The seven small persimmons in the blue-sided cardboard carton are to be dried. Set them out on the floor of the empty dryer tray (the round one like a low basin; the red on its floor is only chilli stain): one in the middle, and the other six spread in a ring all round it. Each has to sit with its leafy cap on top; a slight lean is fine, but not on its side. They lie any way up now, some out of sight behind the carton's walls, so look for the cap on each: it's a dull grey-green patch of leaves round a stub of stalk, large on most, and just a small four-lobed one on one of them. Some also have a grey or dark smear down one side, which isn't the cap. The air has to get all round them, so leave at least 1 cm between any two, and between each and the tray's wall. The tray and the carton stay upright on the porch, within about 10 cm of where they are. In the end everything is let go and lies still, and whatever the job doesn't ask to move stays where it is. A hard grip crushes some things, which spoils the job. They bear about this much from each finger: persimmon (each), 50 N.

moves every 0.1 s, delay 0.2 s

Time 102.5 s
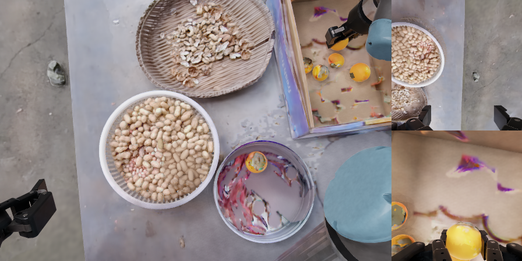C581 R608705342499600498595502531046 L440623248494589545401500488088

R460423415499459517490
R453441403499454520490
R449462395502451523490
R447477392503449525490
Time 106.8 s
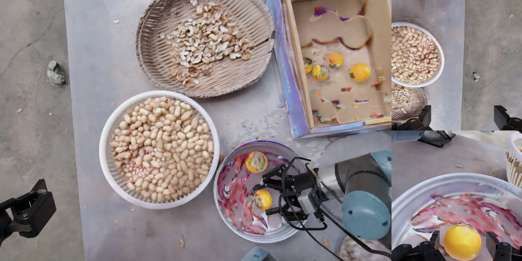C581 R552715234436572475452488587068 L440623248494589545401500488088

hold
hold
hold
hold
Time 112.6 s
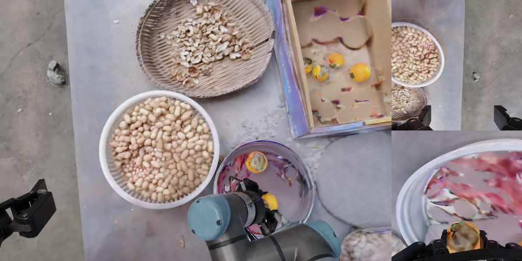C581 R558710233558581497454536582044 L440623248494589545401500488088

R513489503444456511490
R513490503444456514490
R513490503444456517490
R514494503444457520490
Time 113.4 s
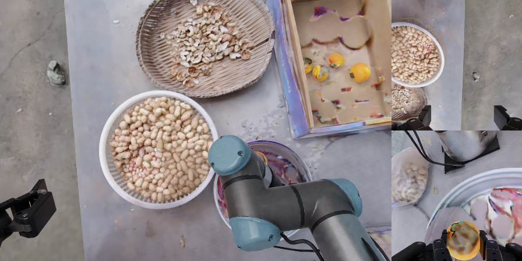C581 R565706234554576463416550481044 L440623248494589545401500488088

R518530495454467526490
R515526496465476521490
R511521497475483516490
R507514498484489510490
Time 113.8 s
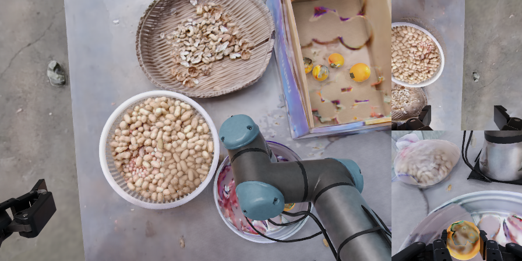C581 R569712233551569449421515441044 L440623248494589545401500488088

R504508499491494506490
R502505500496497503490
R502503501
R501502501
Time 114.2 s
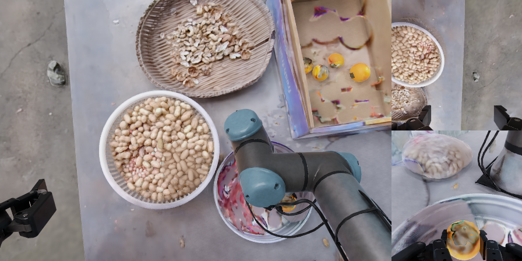C581 R571715232550567444425501434044 L440623248494589545401500488088

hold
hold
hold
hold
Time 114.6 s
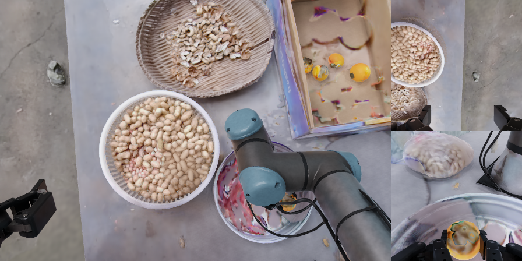C581 R571715233550567445426500433044 L440623248494589545401500488088

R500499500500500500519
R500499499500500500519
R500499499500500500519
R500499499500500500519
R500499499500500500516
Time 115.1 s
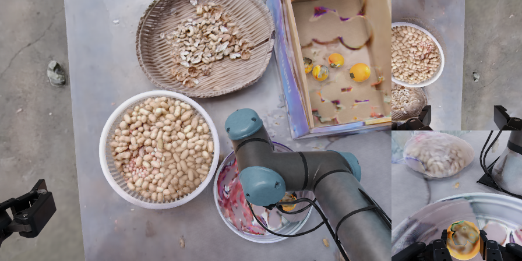C581 R571715233550567445426500433047 L440623248494589545401500488088

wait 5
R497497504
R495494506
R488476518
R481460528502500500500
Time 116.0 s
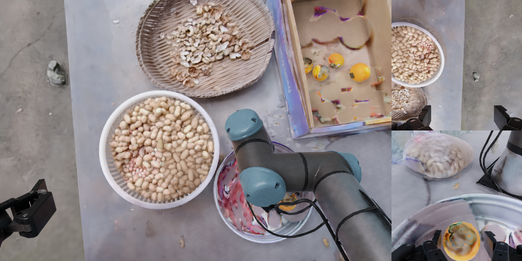C581 R571715233550567444426500433063 L440623248494589545401500488088

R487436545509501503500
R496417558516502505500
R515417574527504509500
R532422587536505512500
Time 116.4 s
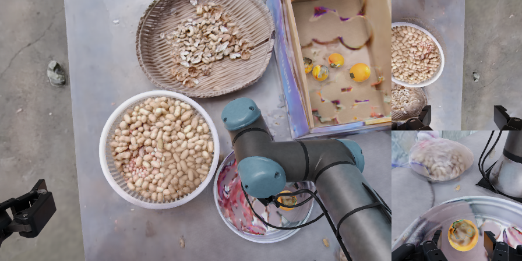C581 R568704240549569447425502433063 L440623248494589545401500488088

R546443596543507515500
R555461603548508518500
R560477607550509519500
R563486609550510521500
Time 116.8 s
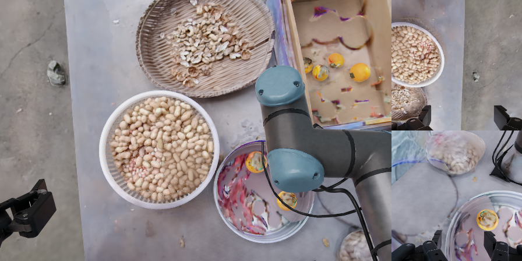C581 R575688261538587468421512440063 L440623248494589545401500488088

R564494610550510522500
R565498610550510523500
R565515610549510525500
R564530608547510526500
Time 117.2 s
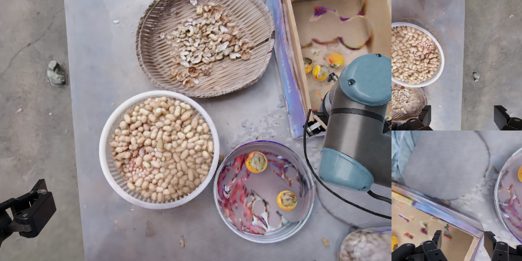C581 R590685288519598505413520455063 L440623248494589545401500488088

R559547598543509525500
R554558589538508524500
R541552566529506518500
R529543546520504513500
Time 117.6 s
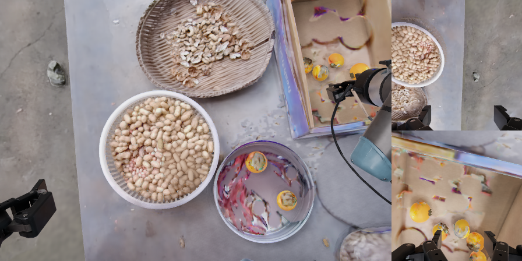C581 R605694313501591541406515469063 L440623248494589545401500488088

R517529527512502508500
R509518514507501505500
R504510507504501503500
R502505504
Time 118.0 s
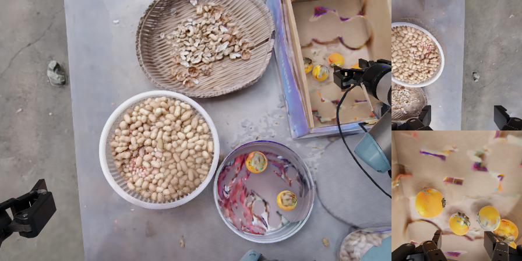C581 R611703324493583556404510474063 L440623248494589545401500488088

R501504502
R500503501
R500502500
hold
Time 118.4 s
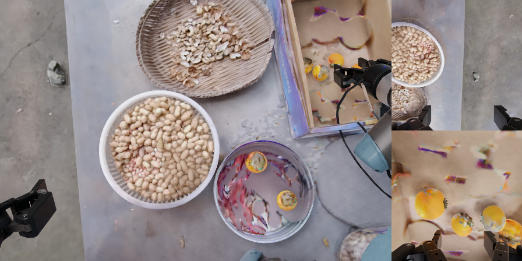C581 R612704325493582557404509475063 L440623248494589545401500488088

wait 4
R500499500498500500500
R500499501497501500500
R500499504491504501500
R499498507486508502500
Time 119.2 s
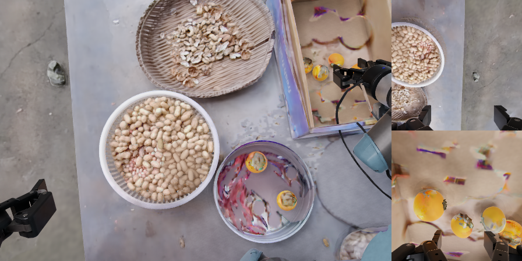C581 R612705325492582556403508475063 L440623248494589545401500488088

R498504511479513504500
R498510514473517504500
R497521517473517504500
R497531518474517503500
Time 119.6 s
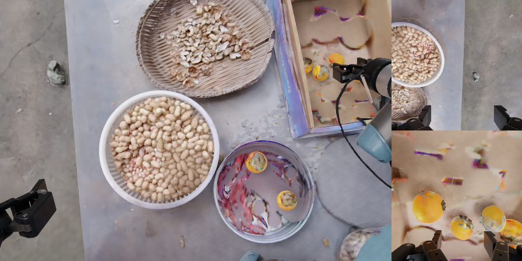C581 R612705326494589546402503482063 L440623248494589545401500488088

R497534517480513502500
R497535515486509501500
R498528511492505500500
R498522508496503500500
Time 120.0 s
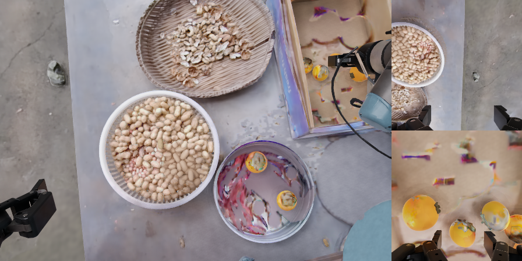C581 R611712330496596527400498495063 L440623248494589545401500488088

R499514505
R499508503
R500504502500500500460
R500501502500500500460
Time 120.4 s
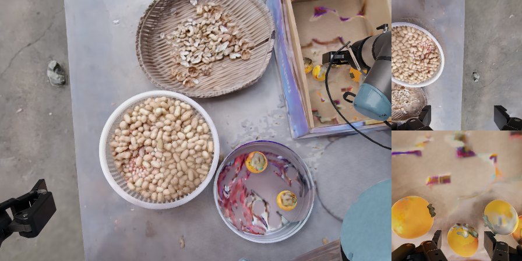C581 R611717332497597524400497497063 L440623248494589545401500488088

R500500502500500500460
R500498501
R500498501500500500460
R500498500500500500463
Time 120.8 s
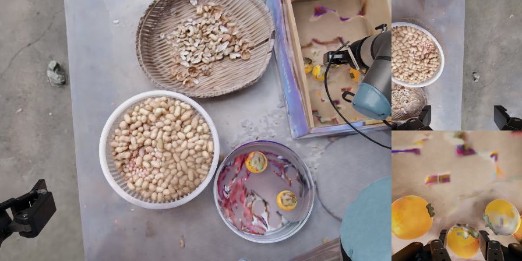C581 R611718332497597524400498497038 L440623248494589545401500488088

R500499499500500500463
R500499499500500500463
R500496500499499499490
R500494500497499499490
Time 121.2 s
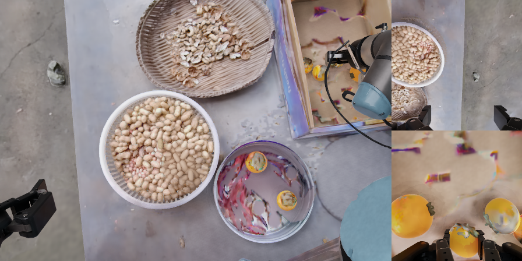C581 R611718332497597524400498497038 L440623248494589545401500488088

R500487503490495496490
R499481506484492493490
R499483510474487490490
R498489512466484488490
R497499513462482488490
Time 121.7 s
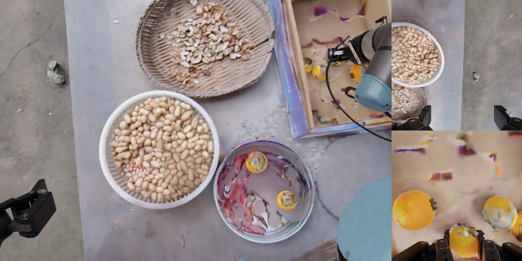C581 R611715333500599515400501493038 L440623248494589545401500488088

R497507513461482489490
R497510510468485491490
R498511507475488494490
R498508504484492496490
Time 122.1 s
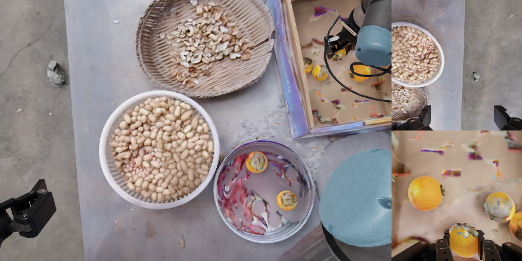C581 R610715337509598484403506478038 L440623248494589545401500488088

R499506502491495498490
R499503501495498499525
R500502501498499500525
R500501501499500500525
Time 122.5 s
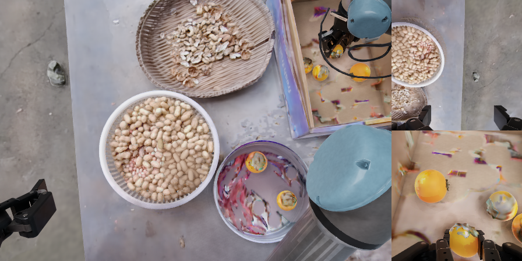C581 R610716338514595472404506471038 L440623248494589545401500488088

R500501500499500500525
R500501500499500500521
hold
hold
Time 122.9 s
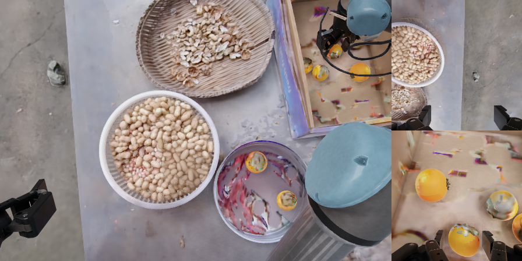C581 R610717338514595471404505471062 L440623248494589545401500488088

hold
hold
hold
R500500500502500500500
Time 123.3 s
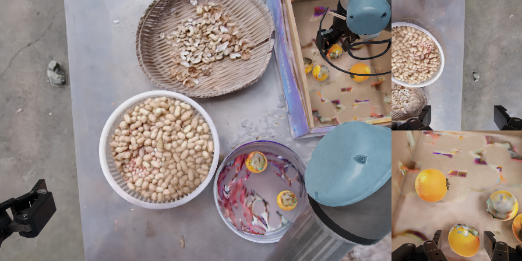C581 R610717338514595471404505471062 L440623248494589545401500488088

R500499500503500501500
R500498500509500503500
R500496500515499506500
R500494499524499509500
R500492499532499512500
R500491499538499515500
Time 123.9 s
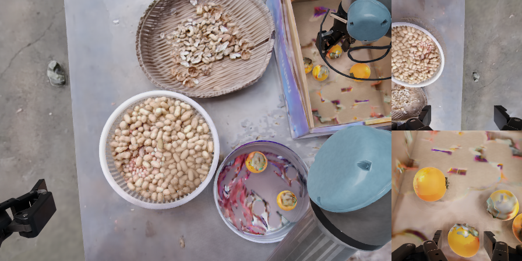C581 R609717338511597479404505471062 L440623248494589545401500488088

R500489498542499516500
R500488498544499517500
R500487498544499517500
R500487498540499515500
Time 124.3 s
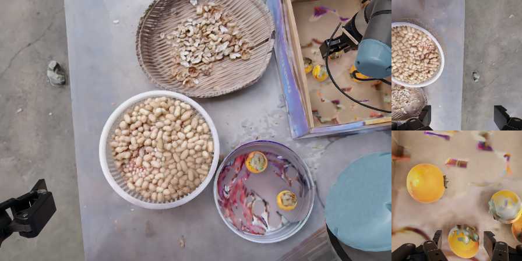C581 R609716338498599511404501472062 L440623248494589545401500488088

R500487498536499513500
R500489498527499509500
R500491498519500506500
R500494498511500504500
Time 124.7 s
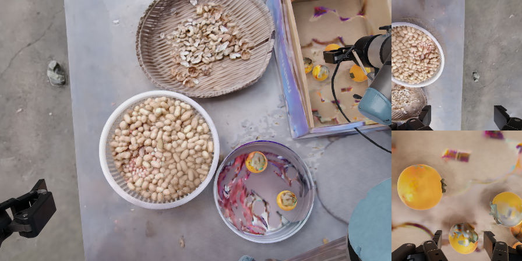C581 R609714337486590542404499472062 L440623248494589545401500488088

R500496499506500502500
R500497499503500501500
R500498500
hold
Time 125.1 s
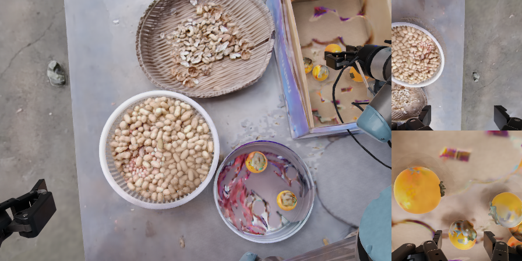C581 R609713337484585550404498471062 L440623248494589545401500488088

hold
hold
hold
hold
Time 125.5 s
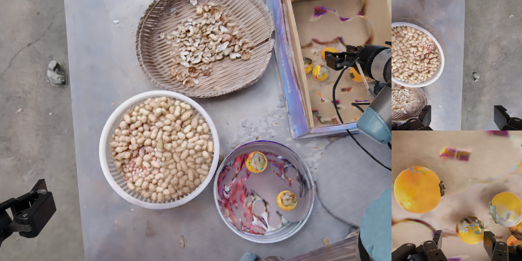C581 R609712337483585551404498471062 L440623248494589545401500488088

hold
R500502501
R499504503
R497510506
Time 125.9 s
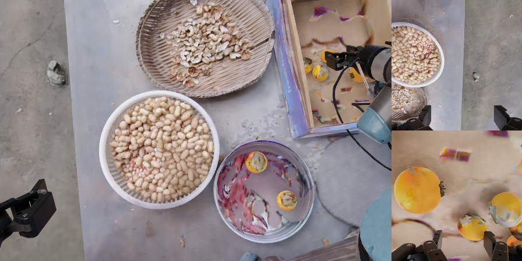C581 R609712337483585550404498471062 L440623248494589545401500488088

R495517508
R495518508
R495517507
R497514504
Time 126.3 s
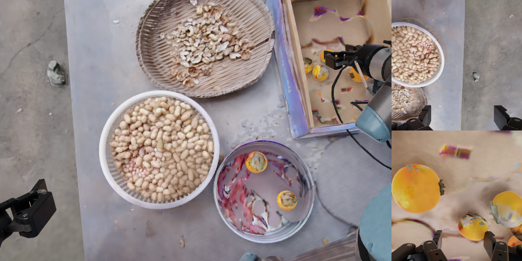C581 R609714339484585551404499471063 L440623248494589545401500488088

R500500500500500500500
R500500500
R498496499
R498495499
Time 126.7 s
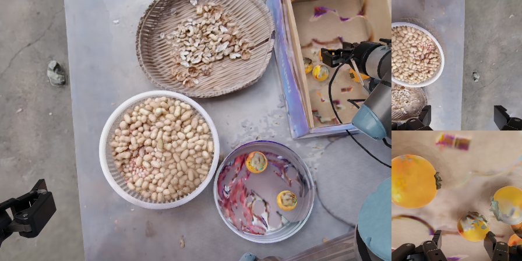C581 R608714340483584551404499471063 L440623248494589545401500488088

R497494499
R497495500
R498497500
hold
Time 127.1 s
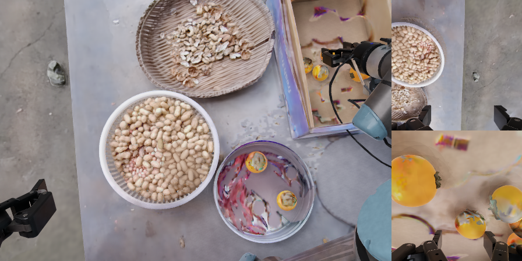C581 R607713340484584551404499471062 L440623248494589545401500488088

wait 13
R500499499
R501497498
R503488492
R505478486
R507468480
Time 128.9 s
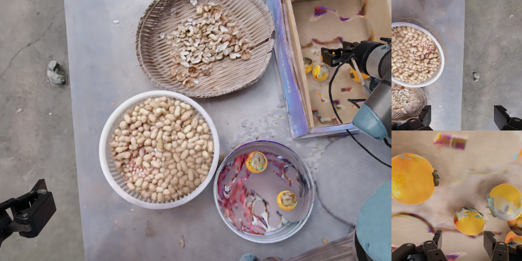C581 R607712339483584551404499471062 L440623248494589545401500488088

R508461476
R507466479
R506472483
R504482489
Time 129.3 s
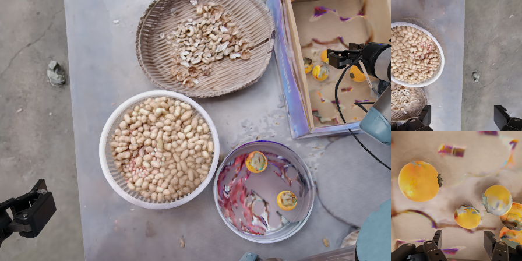C581 R609704335483584551404499471062 L440623248494589545401500488088

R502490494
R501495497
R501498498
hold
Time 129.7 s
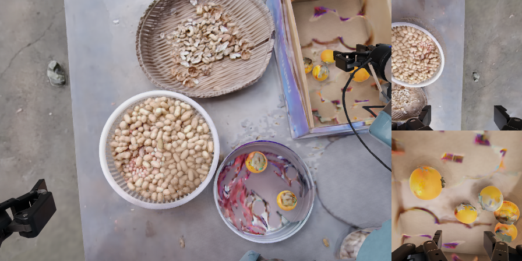C581 R609700332483584551404499471062 L440623248494589545401500488088

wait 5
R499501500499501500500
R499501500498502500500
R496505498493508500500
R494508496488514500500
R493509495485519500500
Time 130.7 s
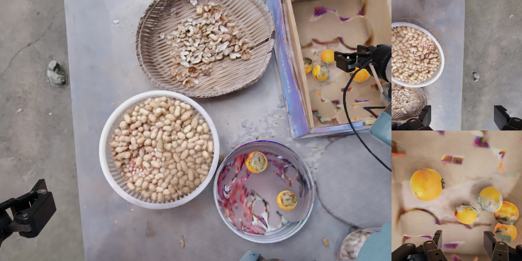C581 R609700332484585550404498472062 L440623248494589545401500488088

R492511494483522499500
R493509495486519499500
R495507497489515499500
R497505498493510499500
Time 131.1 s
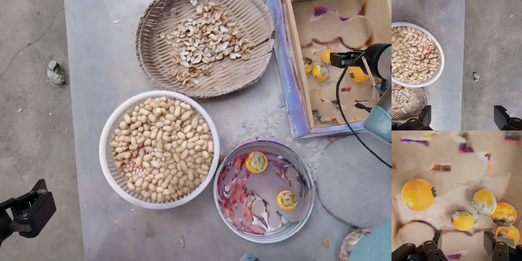C581 R608703330491591541401496488062 L440623248494589545401500488088

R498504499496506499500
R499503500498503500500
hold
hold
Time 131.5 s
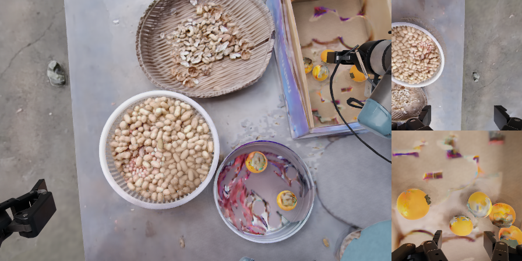C581 R607703330495593536400496496062 L440623248494589545401500488088

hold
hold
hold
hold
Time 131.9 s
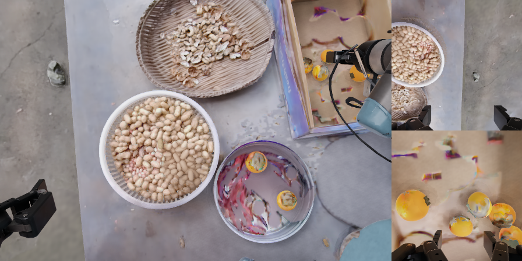C581 R607704330495593536400496497062 L440623248494589545401500488088

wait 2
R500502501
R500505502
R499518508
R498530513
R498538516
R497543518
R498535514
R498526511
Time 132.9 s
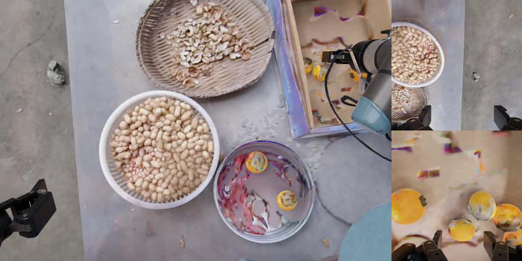C581 R606711333495593536400496497062 L440623248494589545401500488088

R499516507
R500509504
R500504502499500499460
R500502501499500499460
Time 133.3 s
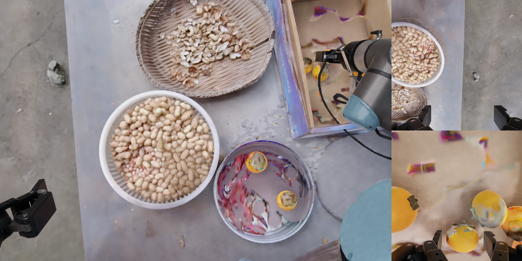C581 R606717336495593536400496497062 L440623248494589545401500488088

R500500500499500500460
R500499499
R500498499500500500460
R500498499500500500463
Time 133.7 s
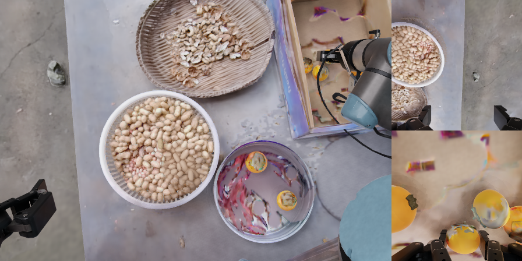C581 R606718336495593536400496497037 L440623248494589545401500488088

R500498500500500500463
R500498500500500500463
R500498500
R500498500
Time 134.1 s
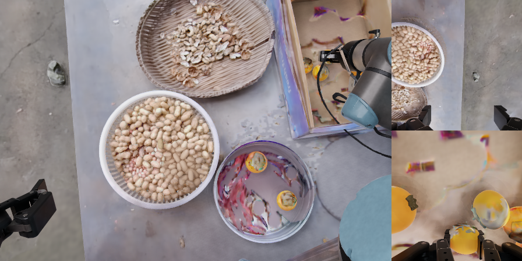C581 R606718336495593535400496497037 L440623248494589545401500488088

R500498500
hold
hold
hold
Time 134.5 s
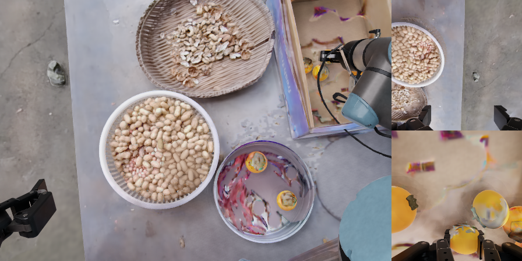C581 R606718336495593535400496497037 L440623248494589545401500488088

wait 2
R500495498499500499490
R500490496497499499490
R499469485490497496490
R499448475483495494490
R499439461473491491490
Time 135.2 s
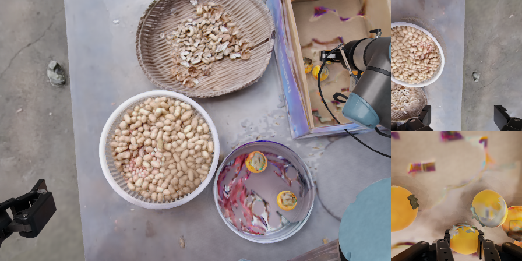C581 R606716335496594534400497496037 L440623248494589545401500488088

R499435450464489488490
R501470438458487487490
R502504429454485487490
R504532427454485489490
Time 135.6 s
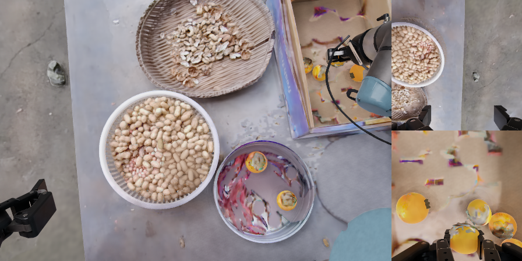C581 R606703326502599511401503489037 L440623248494589545401500488088

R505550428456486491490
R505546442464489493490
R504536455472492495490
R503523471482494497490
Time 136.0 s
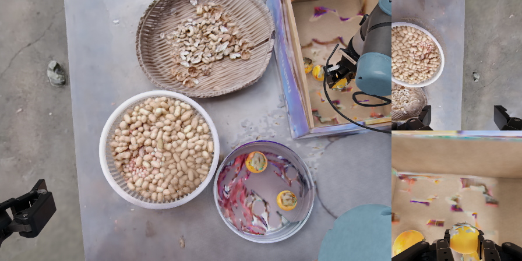C581 R606710308511596474403505476037 L440623248494589545401500488088

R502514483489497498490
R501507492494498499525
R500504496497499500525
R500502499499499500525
